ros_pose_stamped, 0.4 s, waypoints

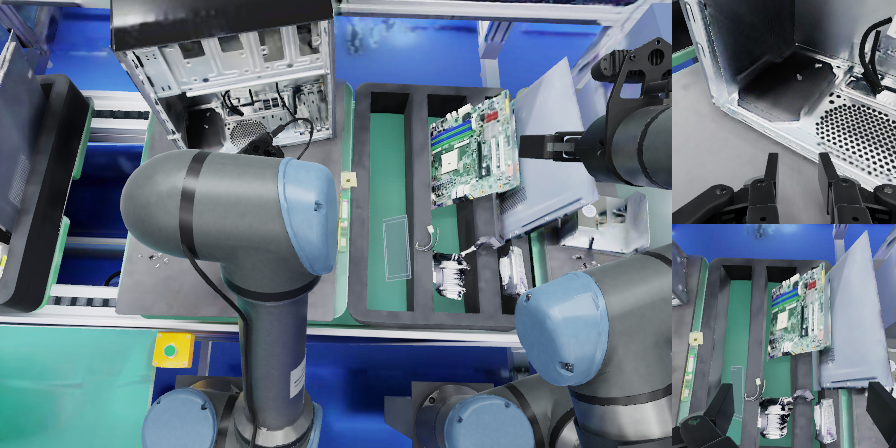R 370 -289 443, 48 2 -87, 3 -100 -1, 88. L 537 219 49, 56 59 -58, 72 -69 0, 29. Camera 63 3 994, 33 0 -94, 2 -100 1
right_pose: {position: {x: 0.3697, y: -0.2889, z: 0.4430}, orientation: {x: -0.968, y: -0.011, z: -0.251, w: 0.007}}
right_gripper: {position: 0.0876}
left_pose: {position: {x: 0.5367, y: 0.2191, z: 0.0495}, orientation: {x: -0.819, y: -0.348, z: -0.420, w: 0.181}}
left_gripper: {position: 0.0287}

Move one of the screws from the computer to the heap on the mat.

left_pose: {position: {x: 0.6391, y: 0.3162, z: 0.0361}, orientation: {x: -0.813, y: -0.365, z: -0.411, w: 0.192}}
left_gripper: {position: 0.0285}
